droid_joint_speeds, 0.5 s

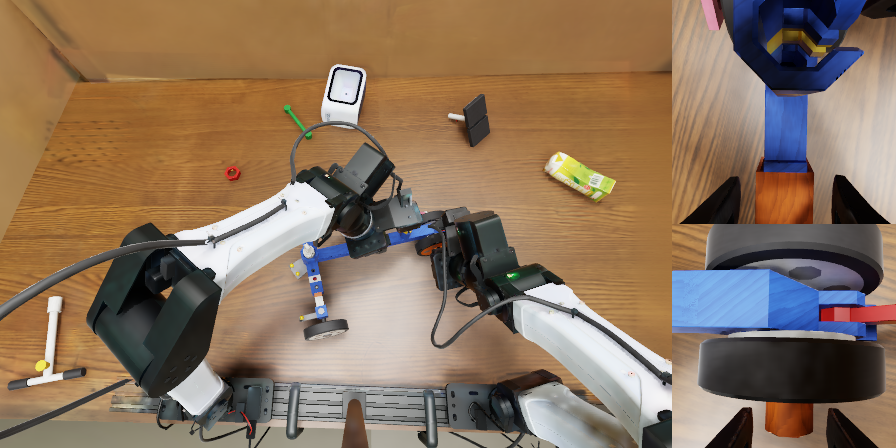R joints 18 73 26 -16 -2 5, 261 -164 54, 46 17 -87, 27 -96 -5, 37. L joints -39 106 72 -38 13 34, 285 -34 91, 9 -37 -92, -97 -25 1, 42. Camera 42 6 748, 38 5 -92, 2 -100 -5

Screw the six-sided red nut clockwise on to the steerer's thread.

[0.00, -0.20, 0.00, -0.27, 0.01, 0.00, 0.62, 0.01, -0.07, 0.01, -0.16, 0.01, 0.03, 0.58]
